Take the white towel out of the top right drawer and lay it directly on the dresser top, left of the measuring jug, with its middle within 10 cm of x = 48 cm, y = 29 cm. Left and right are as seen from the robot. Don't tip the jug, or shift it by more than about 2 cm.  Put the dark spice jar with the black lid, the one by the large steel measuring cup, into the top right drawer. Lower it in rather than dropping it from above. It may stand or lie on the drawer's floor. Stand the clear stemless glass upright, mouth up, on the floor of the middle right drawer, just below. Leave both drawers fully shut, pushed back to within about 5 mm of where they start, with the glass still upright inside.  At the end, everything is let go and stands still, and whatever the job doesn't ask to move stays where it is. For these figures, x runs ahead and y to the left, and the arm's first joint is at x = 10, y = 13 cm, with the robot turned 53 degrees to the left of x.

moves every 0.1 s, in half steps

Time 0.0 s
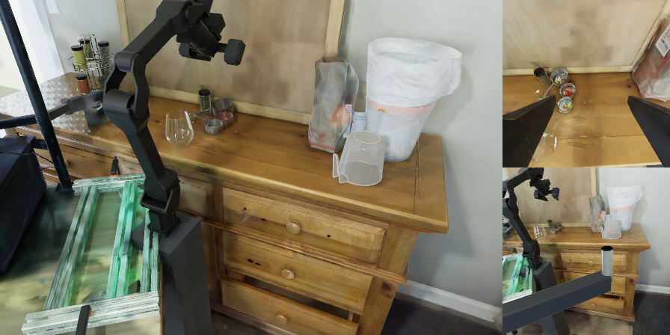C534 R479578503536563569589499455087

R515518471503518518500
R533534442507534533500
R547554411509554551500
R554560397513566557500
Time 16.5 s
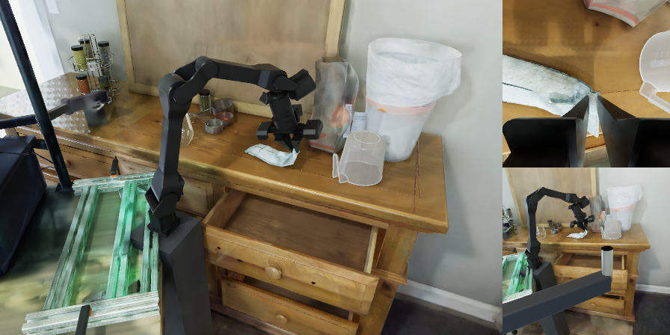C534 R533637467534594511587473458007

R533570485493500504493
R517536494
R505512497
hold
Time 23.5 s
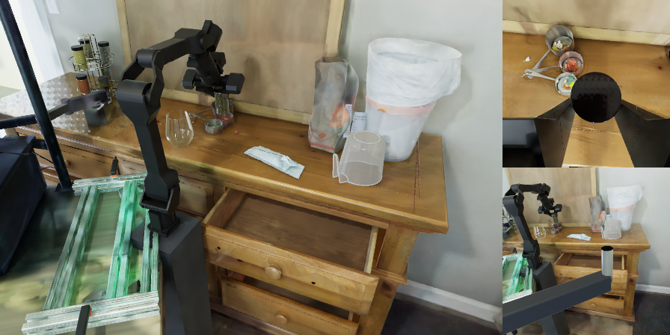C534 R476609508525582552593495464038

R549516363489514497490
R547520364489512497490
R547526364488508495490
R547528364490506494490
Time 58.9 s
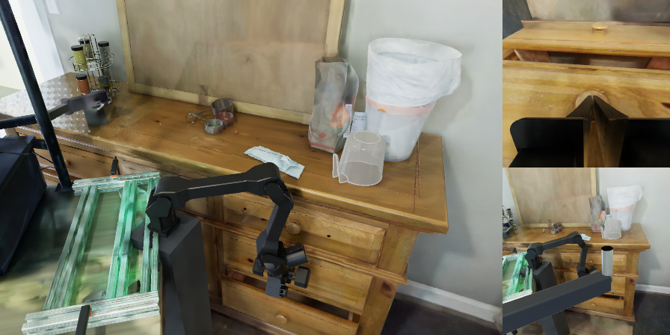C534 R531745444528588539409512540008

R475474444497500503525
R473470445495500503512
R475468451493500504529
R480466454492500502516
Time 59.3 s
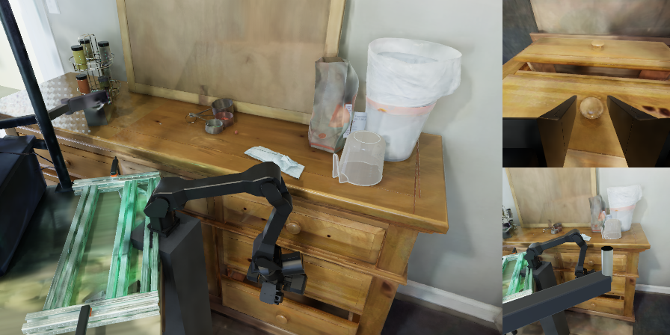C534 R526739434526590536409511540042

R481470457493500504524
R481472459493500504513
R488484476496500501507
R496494493
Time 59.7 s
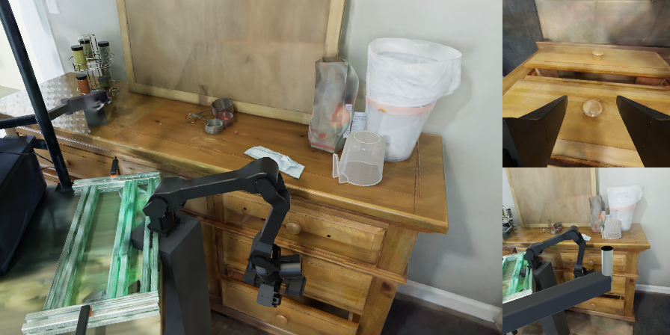C534 R523734427526591532409512539059

hold
hold
hold
hold
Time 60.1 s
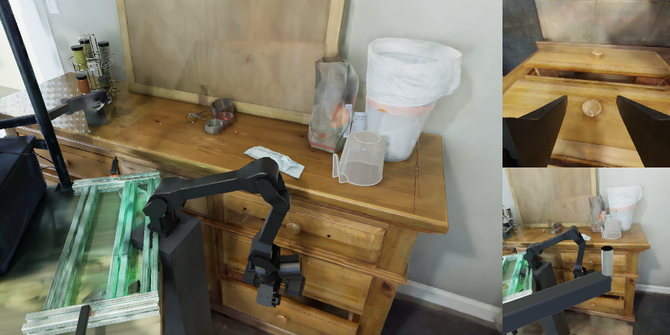C534 R523734427526591532409512539059

hold
hold
hold
hold
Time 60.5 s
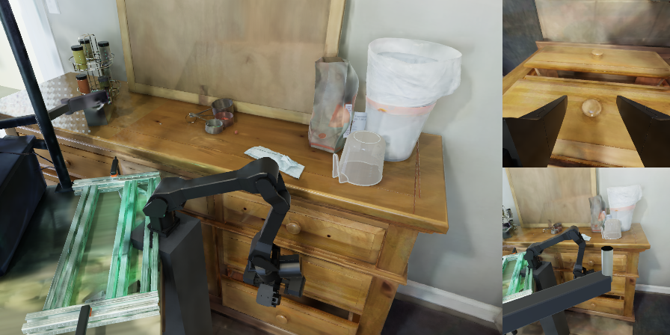C534 R523734427526591532409512539059

hold
hold
hold
hold
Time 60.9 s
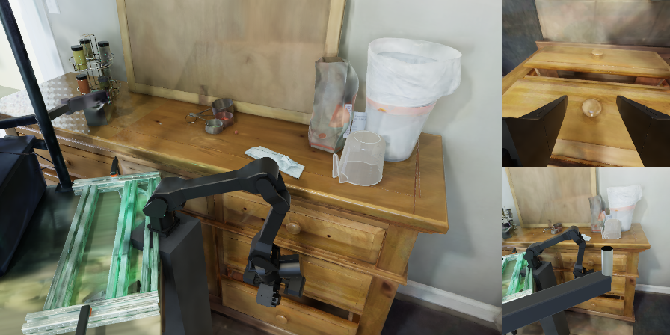C534 R523734428525591532409512539059

done
